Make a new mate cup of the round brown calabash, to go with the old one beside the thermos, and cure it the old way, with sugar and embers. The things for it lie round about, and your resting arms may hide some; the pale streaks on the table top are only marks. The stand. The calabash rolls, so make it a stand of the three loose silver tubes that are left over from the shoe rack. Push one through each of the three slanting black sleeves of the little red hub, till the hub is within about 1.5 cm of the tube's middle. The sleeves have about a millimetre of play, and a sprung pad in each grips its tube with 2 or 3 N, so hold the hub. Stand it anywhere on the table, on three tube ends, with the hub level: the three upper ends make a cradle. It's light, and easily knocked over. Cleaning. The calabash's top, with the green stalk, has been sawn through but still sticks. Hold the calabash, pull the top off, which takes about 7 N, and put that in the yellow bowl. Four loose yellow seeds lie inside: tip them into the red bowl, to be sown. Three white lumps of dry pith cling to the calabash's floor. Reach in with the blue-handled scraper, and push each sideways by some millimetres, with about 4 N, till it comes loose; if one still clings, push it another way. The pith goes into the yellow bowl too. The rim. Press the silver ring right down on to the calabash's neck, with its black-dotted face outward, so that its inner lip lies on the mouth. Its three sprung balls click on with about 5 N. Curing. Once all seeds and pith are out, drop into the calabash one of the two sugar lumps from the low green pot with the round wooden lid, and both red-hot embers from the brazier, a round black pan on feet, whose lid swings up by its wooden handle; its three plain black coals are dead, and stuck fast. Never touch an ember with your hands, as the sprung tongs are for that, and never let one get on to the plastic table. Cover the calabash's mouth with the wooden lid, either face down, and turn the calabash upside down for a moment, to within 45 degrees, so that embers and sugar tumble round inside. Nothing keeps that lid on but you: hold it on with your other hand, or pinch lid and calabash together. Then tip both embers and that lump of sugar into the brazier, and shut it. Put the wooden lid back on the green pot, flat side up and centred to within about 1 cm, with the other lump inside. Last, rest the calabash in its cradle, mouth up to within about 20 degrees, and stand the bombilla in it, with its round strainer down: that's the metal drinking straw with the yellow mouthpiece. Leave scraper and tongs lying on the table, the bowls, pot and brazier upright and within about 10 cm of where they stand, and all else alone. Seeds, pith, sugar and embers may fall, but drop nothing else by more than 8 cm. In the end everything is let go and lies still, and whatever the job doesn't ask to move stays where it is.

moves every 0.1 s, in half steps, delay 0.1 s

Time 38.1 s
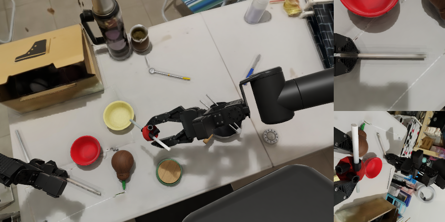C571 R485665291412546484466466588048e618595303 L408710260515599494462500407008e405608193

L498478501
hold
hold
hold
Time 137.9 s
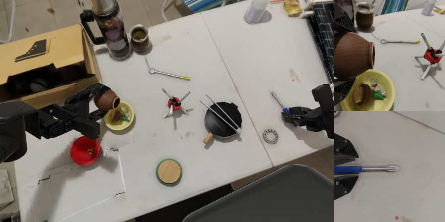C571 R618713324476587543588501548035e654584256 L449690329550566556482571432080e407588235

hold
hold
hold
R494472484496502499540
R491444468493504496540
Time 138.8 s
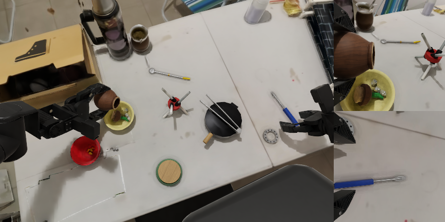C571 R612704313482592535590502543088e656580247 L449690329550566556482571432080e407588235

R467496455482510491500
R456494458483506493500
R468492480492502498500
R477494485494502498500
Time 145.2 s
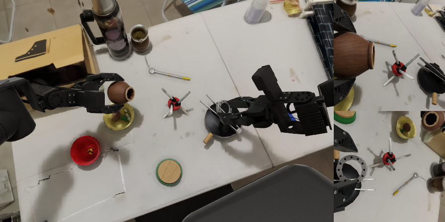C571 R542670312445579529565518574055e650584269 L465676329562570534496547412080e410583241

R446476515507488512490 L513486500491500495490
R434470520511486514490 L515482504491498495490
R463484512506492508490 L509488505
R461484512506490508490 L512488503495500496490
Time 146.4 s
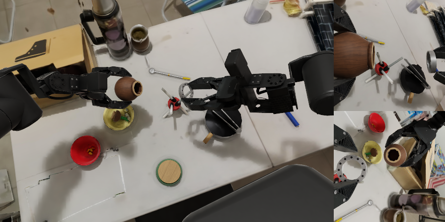C571 R511655320422559523539517590055e638586287 L473669328569569523500531405080e412582244

R447480516507488510490 L512486503491498495490
R432472518511486514490 L516484503491498495490
R462486510506492508490 L510490501
R466488509504492507490e477494522 L510488501495500496490
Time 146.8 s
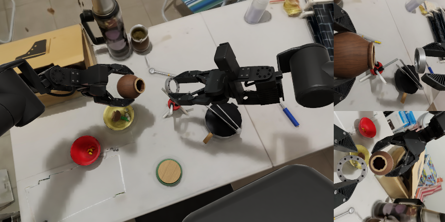C571 R501651323417552519530514594055e633586293 L475667329570568520502526404080e413581246

R459484511505490510490e471494527 L512488501493500496490
R457484512508490509490 L512488503495500496490
R468490511507492506490 L508492502495500496490
R472492509503494505490 L506494502
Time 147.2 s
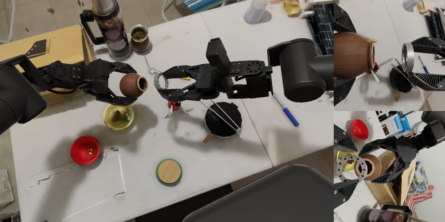C571 R494648324413546516524512596055e629586297 L477665329572567517502522402080e414581247

R486496506 L504496501
R489504503
R489510503
R487512502
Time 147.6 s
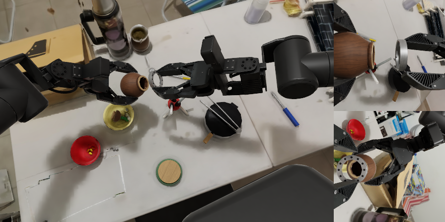C571 R490647325412544514521511597055e626586299 L478665329573567516503521402080e414581247

R489512503
R489512503
R489512503
R491510502
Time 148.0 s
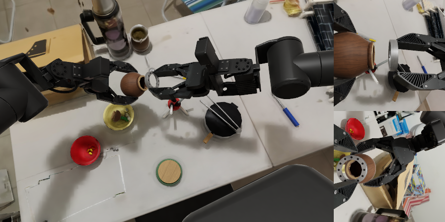C571 R488649326412544514521511597055e623587301 L478665329573567516503521402080e414581247

R496506501
hold
hold
hold
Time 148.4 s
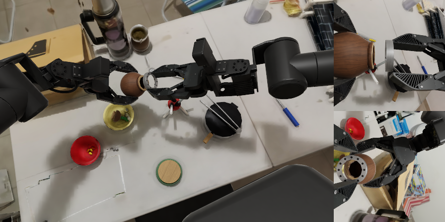C571 R487650326412544515522511597055e621588302 L478665329573567516503521402080e414581247

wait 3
R494506500
R487510502
R485512502
R485512502
R487510500
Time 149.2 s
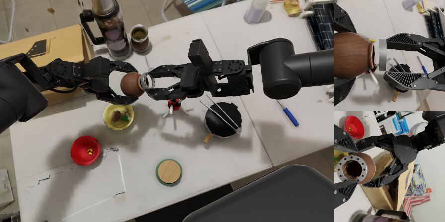C571 R484652326412544515522511597055e619589303 L478665329573567516503521402080e414581247

R487510500
R491508502
R492506500
R493506502
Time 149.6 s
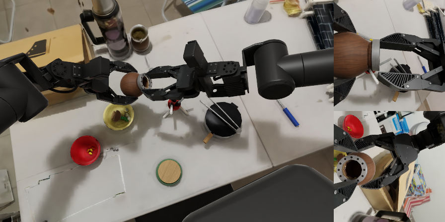C571 R482653327412544515522512597055e617590304 L478665329572567516503521402080e414581247

R491506502
R491508502
R493508502
R494508500
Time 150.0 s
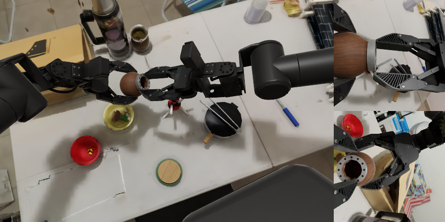C571 R480655327411544514522512597055e615591305 L477665329572567517503521402080e414581247

R494508500 L504498499
R496506501 L506496500
R498504501 L509496498
L509496498
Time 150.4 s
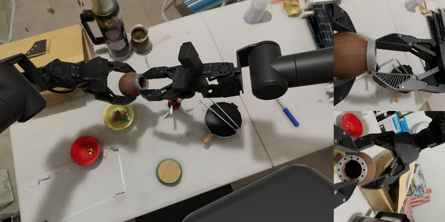C571 R480655327411544515522512597055e614591305 L476665329572568517504521402080e414581247

L509494498
L511494497
L511494497
L511494497
L511494497
R498504499 L511494497
R494506500 L511494497
R496506499 L511494497
R498504499 L513494498
L513492498
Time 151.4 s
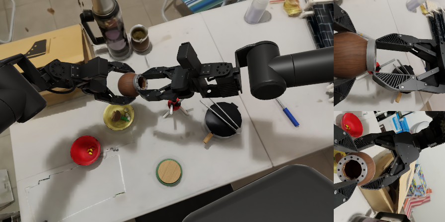C571 R479656327411544515522512597055e614591306 L476666329571568517504521402080e414581247

L515492498
L515492498
L515492498
L515492498
L515492498
R504500499 L515492498
R507498498 L515492498
R511494497 L513492498
R513494498 L511494497
R509498498502500499523 L509496498
R504502499501500498523 L504500499
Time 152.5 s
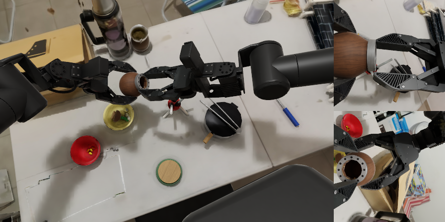C571 R481654327411544515522511597056e615591305 L477665329573567517503521402080e414581247

R502502499500500500520
R501500498500500500508 L496504499
L496506499
R502502499 L496506499
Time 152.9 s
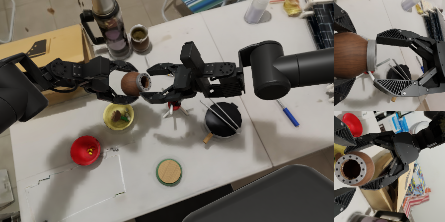C571 R481654327411544515522511597076e616591305 L478664329573566517503521402080e414581247

R502502499 L494506500
R502502499 L494506500
R527492485499498496532 L494504500
R553482474500498494532 L494506500
R542480483501500496525 L494506500
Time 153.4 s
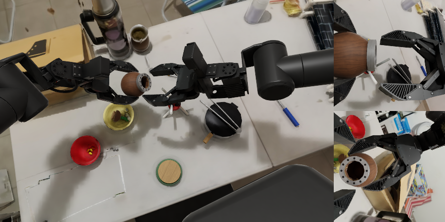C571 R484653325412546514522511597090e618590304 L479664329573566516502521402080e414581247

R528504469500500492511 L494506500
R526526447500498485500 L494506500
R520522454499498489500 L494506500
R510526457499498489500 L496504501
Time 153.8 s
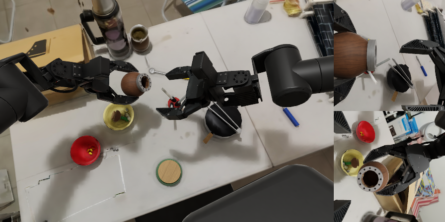C571 R490655318416552514522509597108e623587301 L479664329573566516502521402080e414581247

R508540450499498483500 L496504501
R508548438497496480500 L498504499
R505544439499496483500 L498502499
R508546438499496483500
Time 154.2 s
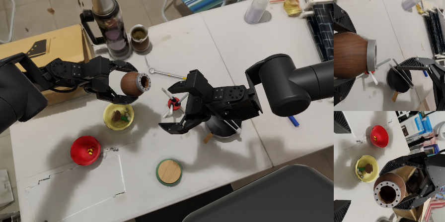C571 R493664308423562514523507597108e620588303 L478664329573566517503521402080e414581247

R509550434497496482500
R509550434497496482500
R508550436497496482500
R508550436497496482500
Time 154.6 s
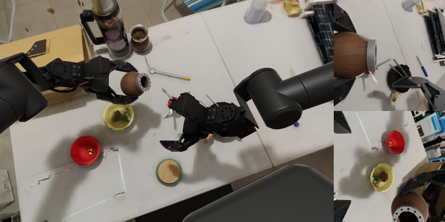C571 R494672298430570513523505597108e614590306 L478664329573566517503521402080e414581247

R508550436499496481500
R509550434499496481500
R509548432497496482500
R511550434497496482500
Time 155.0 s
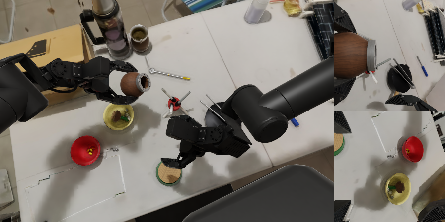C571 R496682287440579512522502598108e604594309 L478664329573567516503521402080e414581247

R510550438497496482500e436522513
R509548442497498482500e437520509
R507530462499498489500
R505524470500498492500
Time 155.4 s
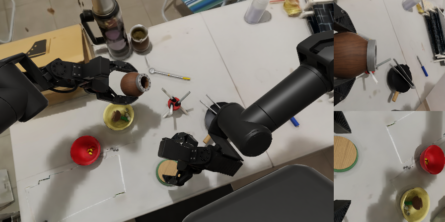C571 R497691275449586509520502598108e593599311 L478664329573567516503521402080e414581247

R506526473501500490500
R505524468498498491500
R505520474498498493500
R506518481500498494500
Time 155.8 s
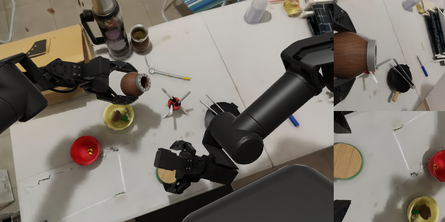C571 R498695271454588509520500598108e588601311 L478664329573567516503521402080e414581247

R504514485
R504514487499500496500
R506514487
R504512487499498496500
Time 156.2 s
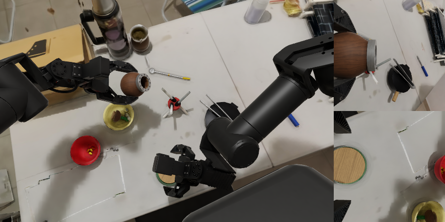C571 R499698267457590509520500598108e585604310 L478664329573567516503521402080e414581247

R504512487
R502506492
R503504497
hold
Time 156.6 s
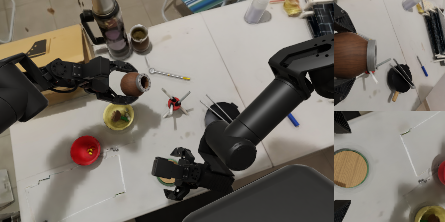C571 R499699266458590508519500598108e583605310 L478664329573567516503521402080e414581247

hold
R500528500501500498492
R499554502499502498492
R502556499499502498493
R503544497
